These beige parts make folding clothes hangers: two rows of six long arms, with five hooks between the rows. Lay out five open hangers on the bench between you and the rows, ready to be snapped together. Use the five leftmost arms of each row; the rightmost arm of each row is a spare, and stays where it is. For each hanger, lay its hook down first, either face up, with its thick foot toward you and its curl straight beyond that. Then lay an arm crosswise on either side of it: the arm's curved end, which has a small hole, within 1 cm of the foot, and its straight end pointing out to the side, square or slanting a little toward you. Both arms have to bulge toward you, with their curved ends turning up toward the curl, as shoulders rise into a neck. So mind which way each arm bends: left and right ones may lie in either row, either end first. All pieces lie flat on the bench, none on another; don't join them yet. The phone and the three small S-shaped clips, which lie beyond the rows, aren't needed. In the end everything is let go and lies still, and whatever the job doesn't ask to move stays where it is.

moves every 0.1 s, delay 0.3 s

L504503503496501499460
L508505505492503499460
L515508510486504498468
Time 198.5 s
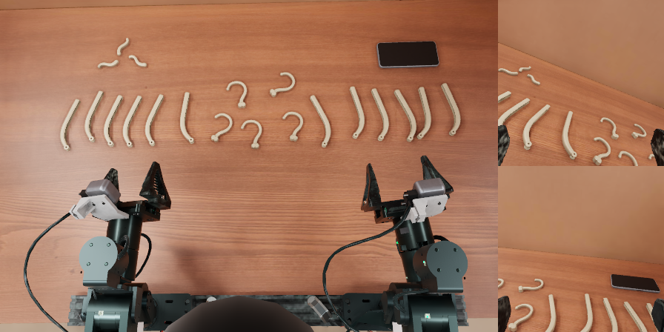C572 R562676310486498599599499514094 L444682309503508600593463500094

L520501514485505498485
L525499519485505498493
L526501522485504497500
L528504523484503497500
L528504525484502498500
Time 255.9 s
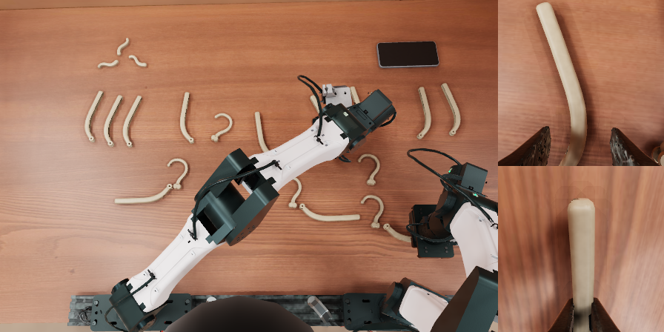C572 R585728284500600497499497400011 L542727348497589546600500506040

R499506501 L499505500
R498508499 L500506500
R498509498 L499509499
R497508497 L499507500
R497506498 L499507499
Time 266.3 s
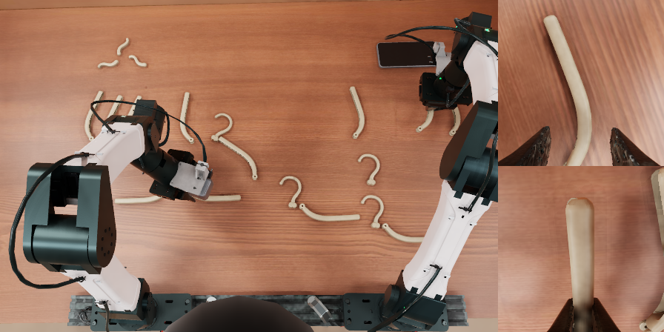C572 R600723358501600501598499482011 L468722310544588483463500407039

R490485468503530500490 L512496525502506503500
R490485470504531500490 L512498525502506504500
R491485471505531500490 L512497526503505503500
R491485471505531500490 L511497526503505503500
R491486471505531500490 L512496526503505503500
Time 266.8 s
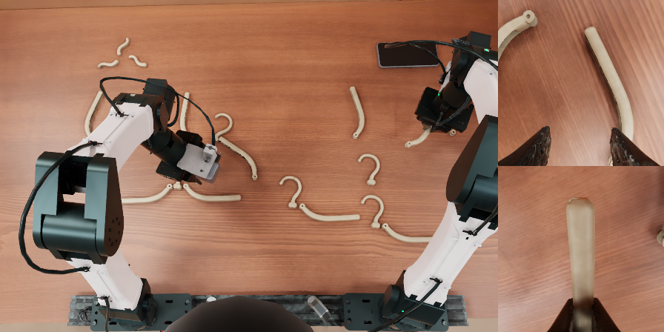C572 R595722342500600498587499450011 L473719319543589482457503410039

R490487472505530500490 L512495526503506503500
R490488472505531500490 L513495526503506503500
R490489472504531500490 L512495526503506503500
R490491472504531500490 L512497525503506504500
R490492473505530500490 L512498525504506504500
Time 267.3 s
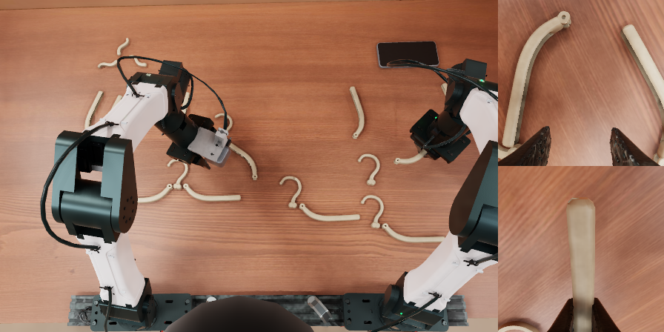C572 R591722328500600498564498424011 L477719328540589480453502412039

R491495475505530500490 L512500524504506503500
R491497477504530500490 L511502522504506503500
R492502481504530500490 L510506518503506503500
R493505483503530500490 L509508514502506503500
R495501491503523500490 L506505509502505503500
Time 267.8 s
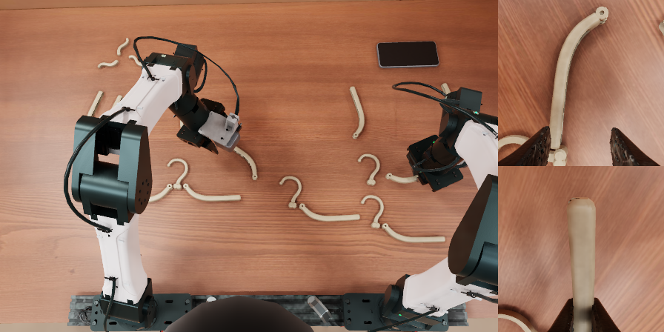C572 R587723314500600498534498406011 L481720336538590480448503415039

R496501495503520500490 L504504507502505503500
R496501498504519500490 L504504506502505503500
R497499498503515500490 L504503506502504503500
R497498500503511500490 L504503503501504503500
R498498503504509500490 L503502503501503502500
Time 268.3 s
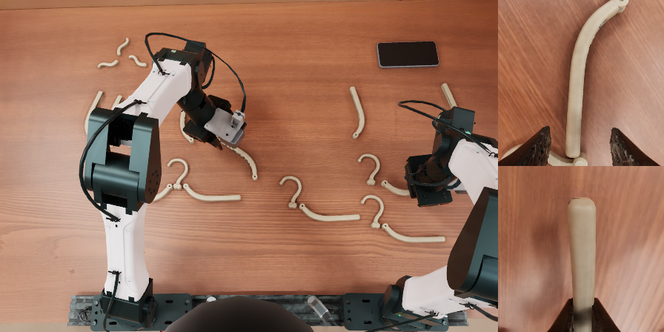C572 R586727309500600497509497400011 L483724339536591478445501417039

R498497503503506500490 L503500504502503502500
R498496503503504500490 L503499504502503502500
R498495503503503500490 L503498504502503502500
R498495503503502500490 L503497504502502502500
R498495503503502500490 L503497505502502502500
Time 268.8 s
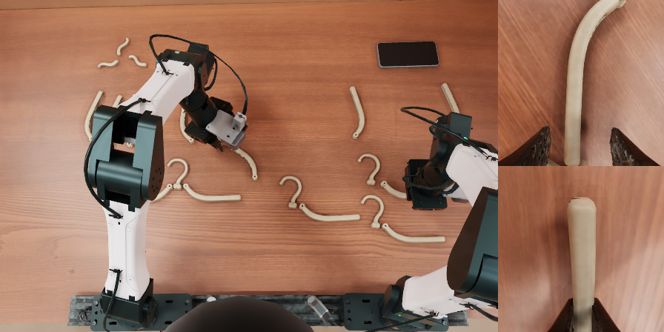C572 R585729307500600497498497400011 L483727338534591476443500418039

R498494504503502500490 L503497505502502502500
R498498504503501500490 L503501504
R498502503 L501505501
R498506501 L500508500
R497508499 L500509501
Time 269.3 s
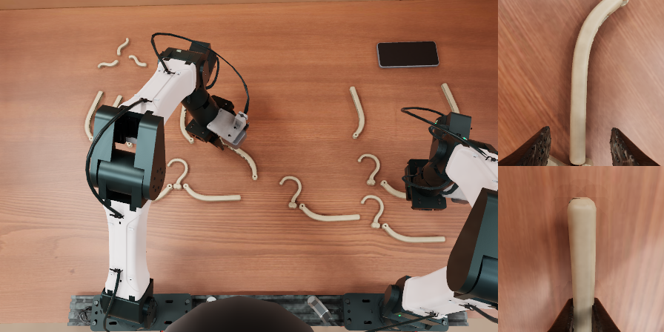C572 R585728308500600498496498400011 L484726339533592477442500419039

R497509499 L500511500
R497509498 L500510498
R497508497 L499508497
R497507496 L499506496
R497507496 L499506495
